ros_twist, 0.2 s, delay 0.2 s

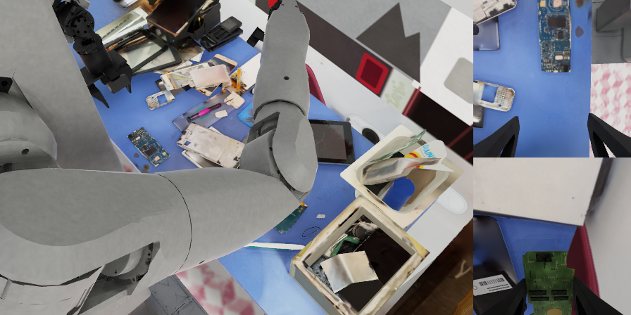R 690 87 45, 17 5 -98, 95 24 18, 41. L 286 259 114, 5 -26 -96, -100 4 -6, 61. Camera 46 -424 939, 35 38 -86, 74 -67 0

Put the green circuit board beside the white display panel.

right_twist: {linear: {x: 0.003, y: 0.007, z: -0.018}, angular: {x: 0.03, y: -0.12, z: -0.02}}
right_gripper: {position: 0.000}
left_twist: {linear: {x: 0.000, y: 0.000, z: 0.000}, angular: {x: 0.00, y: 0.00, z: 0.00}}
left_gripper: {position: 0.062}
